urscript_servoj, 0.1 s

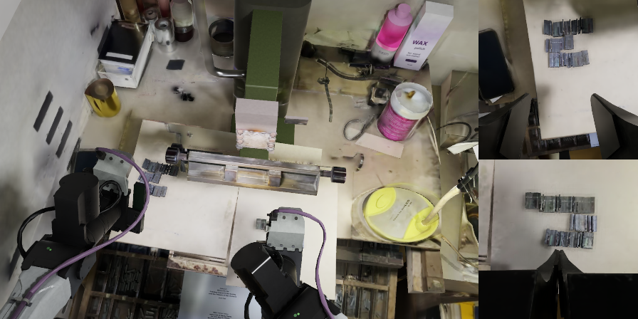R joints 48 57 25 -22 36 34, 212 -116 62, 76 -3 -65, 1 -100 5, 0. L joints -5 58 26 -7 6 4, 287 194 84, 77 -16 -61, -20 -98 0, 69. Camera 9 -44 901, 43 2 -90, 9 -100 2
servoj([0.8459, 0.9875, 0.4368, -0.3765, 0.6318, 0.5986]) # right
rq_move(255) # right
servoj([-0.0829, 1.0043, 0.4576, -0.1173, 0.0975, 0.0741]) # left
rq_move(52) # left

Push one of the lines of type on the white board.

servoj([0.8822, 1.2174, 0.4950, -0.1791, 0.7385, 0.6936]) # right
rq_move(51) # left
